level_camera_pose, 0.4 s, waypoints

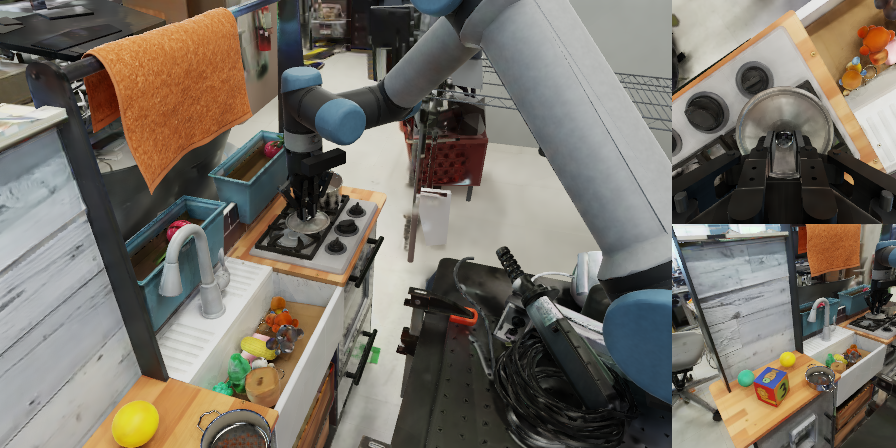R -64 562 893, 0 100 0, -78 0 -63, 17. Camera 664, 0 56 83, 100 0 0
R484640473500600500422500437017

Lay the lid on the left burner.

R481643474500600500422500437000
